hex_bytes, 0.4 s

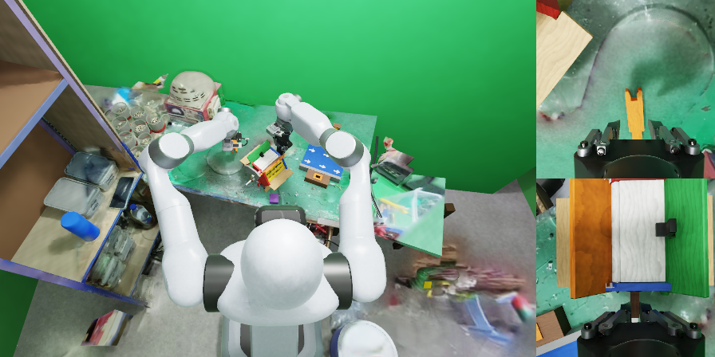R 64 1151 750, -7 99 -7, -72 0 70, 12. L -157 1166 836, 0 92 39, -100 -1 0, 40. Camera 1247, 1 88 48, 100 -1 0

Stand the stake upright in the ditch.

800800800800800800FFF7D68458BE7CC8037AE89E
